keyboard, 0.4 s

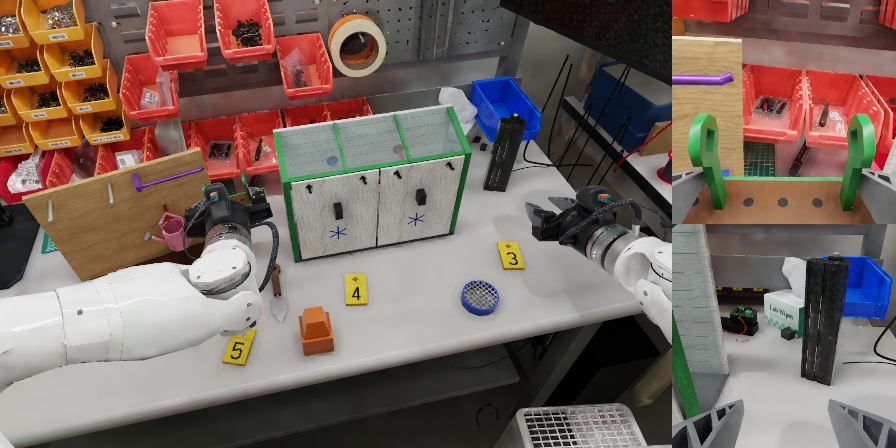R 363 621 618, -27 33 91, 96 0 28, 46. L -218 585 623, -19 28 94, 97 -8 23, 77. Camera 774, -3 73 69, 100 3 0

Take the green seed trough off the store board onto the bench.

R> x1 L> a9 f20 s40 i4 e3 l2 x40
